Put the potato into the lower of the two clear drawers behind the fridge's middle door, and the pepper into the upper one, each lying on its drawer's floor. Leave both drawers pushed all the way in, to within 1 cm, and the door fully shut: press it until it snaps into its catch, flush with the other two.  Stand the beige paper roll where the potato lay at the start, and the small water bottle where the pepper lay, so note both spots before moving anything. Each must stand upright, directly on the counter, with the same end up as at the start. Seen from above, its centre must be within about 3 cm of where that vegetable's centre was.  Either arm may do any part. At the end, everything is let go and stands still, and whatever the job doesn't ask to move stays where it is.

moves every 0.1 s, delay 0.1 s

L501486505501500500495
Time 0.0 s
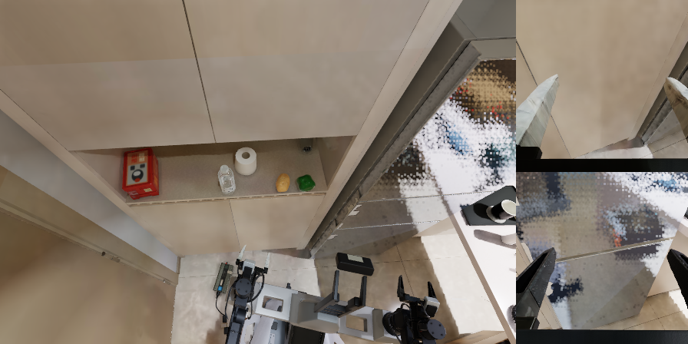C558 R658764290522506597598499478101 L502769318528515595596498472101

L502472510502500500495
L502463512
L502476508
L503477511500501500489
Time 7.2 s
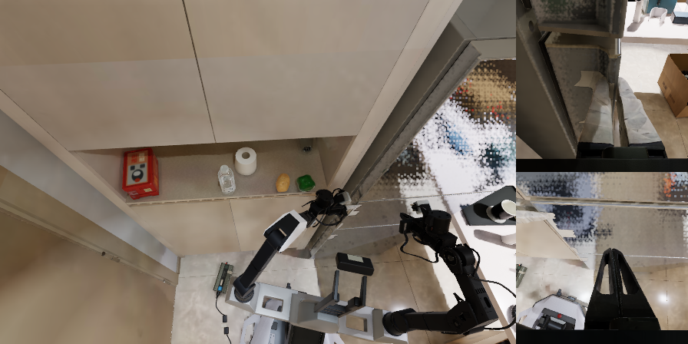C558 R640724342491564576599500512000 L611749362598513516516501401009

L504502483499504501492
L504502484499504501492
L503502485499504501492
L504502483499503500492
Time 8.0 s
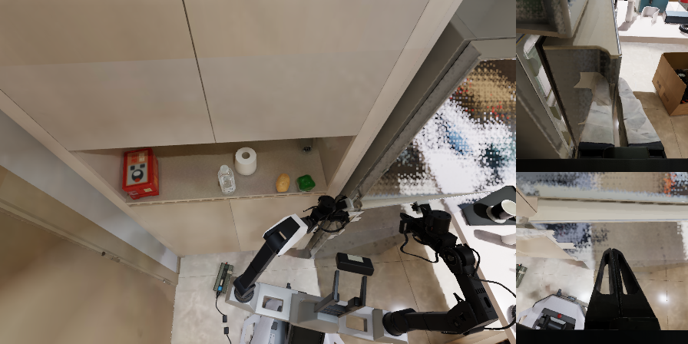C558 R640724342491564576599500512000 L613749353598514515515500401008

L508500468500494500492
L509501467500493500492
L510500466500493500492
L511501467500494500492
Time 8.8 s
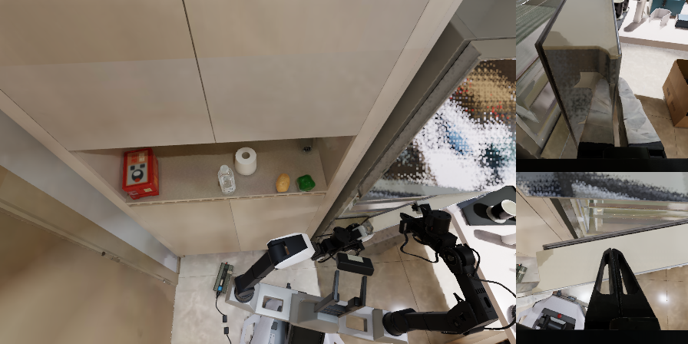C558 R640724342491564576599500512000 L620749327593515533534500406008

L514500470500494499492
L509500482500496500492
L508500484500497500492
L508500484500496500492
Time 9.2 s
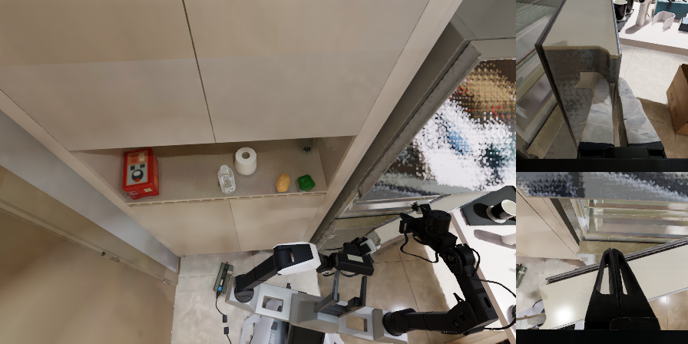C558 R640724342491564576599500512000 L624749318591515539540500408008

L510500482500496500492
L507500489
L505499492500498500492
L505499493
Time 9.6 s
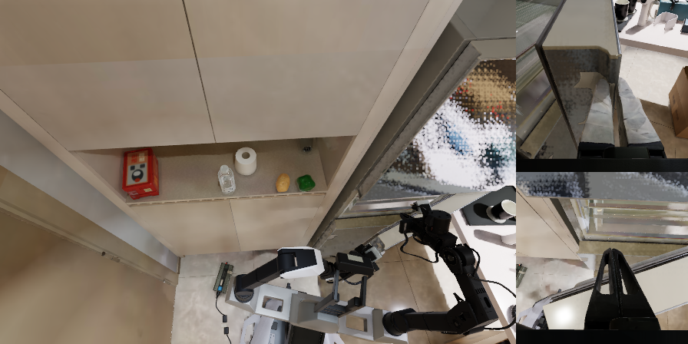C558 R640724342491564576599500512000 L627749313589515543543500410008

L505499492500498499492
L504499493
L504500493500498500492
L504500493
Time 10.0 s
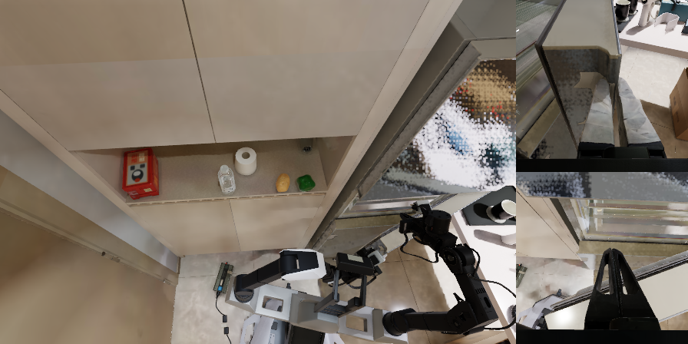C558 R640724342491564576599500512000 L628749310588515545545500411008

L504499493500498500492
L503499497
L501499499500499499518
L500499501500500499518
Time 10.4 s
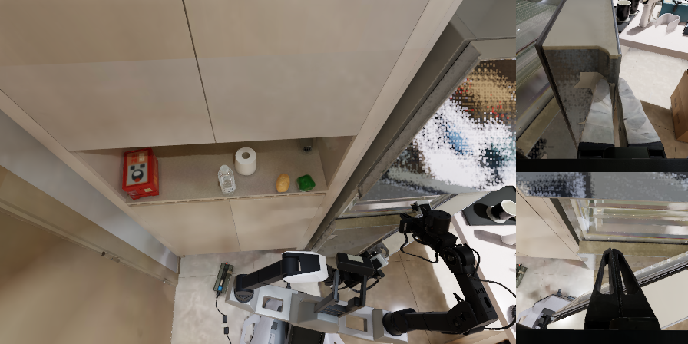C558 R640724342491564576599500512000 L629749308587514546547500412011

L500500501500500500514
hold
hold
hold
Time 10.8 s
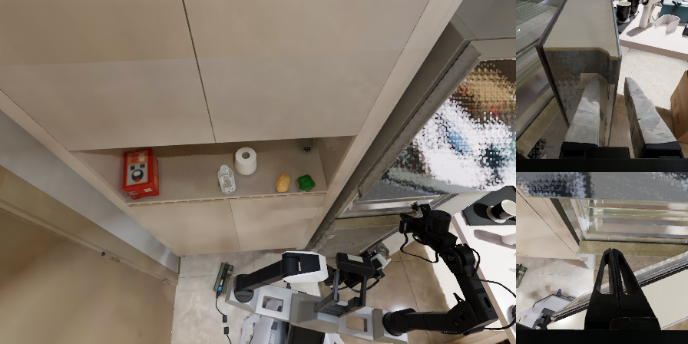C558 R640724342491564576599500512000 L629749308587514546547500412025

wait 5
L487498494500500500505
L475496487500500500505
L467495490500499500500
L465491497500497499500
L467494511500495500508
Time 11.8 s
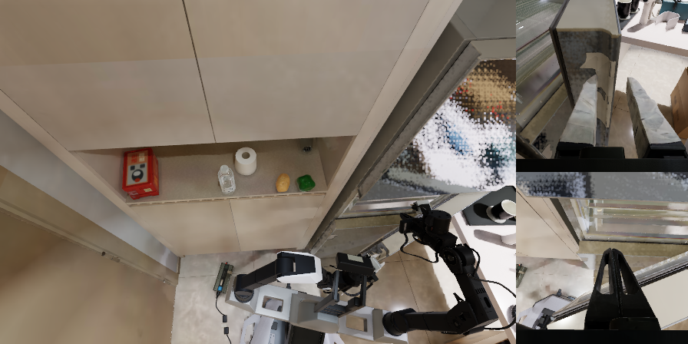C558 R640724342491564576599500512000 L621749305587515548548500412029

L470496519500494501508
L471497524500493500512
L471496526500492500508
L471497526500492500519
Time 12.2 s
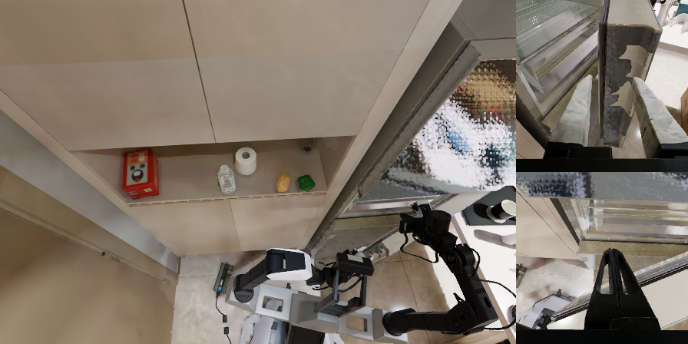C558 R640724342491564576599500512000 L608747313582515556556500417043

L471496526500492500515
L470496526500492500509
L471495526500491500500
L471495527500490500514
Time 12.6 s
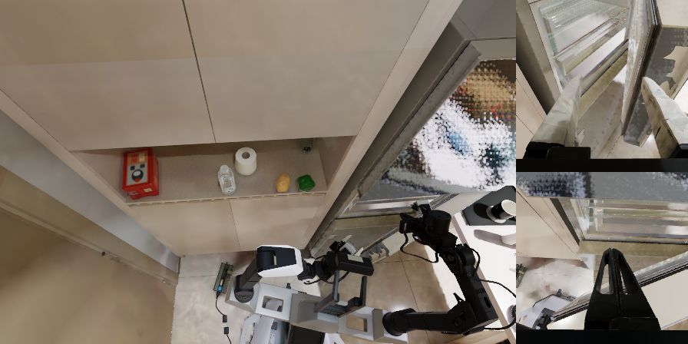C558 R640724342491564576599500512000 L597745323575515564565500424058

L472496527500490501513
L472495528500488501508
L472494528499487500500
R499507506498499499500 L473495527499487500512
